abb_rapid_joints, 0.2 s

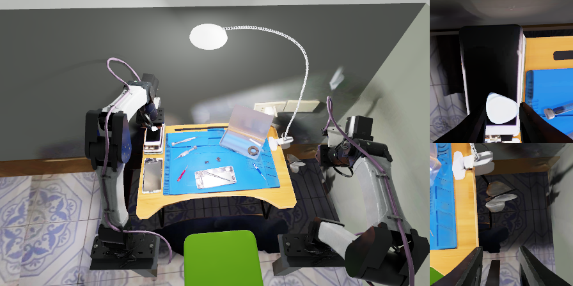R joints -13 60 52 -53 -7 -12, 252 -348 176, 49 1 -87, 1 -100 -1, 31. L joints -7 124 101 -58 -1 -9, 452 257 79, 17 0 -99, 3 -100 1, 28. Camera -179 45 891, 56 -3 -83, -2 -100 3
T_ROB_R: MoveAbsJ [-13.3,59.9,51.9,-53.4,-7.3,-12.2], vmax, fine, tool0;
T_ROB_R: g_MoveTo 31.0;
T_ROB_L: MoveAbsJ [-7.0,123.6,101.2,-58.1,-1.1,-8.9], vmax, fine, tool0;
T_ROB_L: g_MoveTo 28.4;

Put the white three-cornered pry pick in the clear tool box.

T_ROB_R: g_MoveTo 30.8;
T_ROB_L: MoveAbsJ [-13.0,120.0,101.4,-57.6,-3.3,-8.6], vmax, fine, tool0;
T_ROB_L: g_MoveTo 24.0;
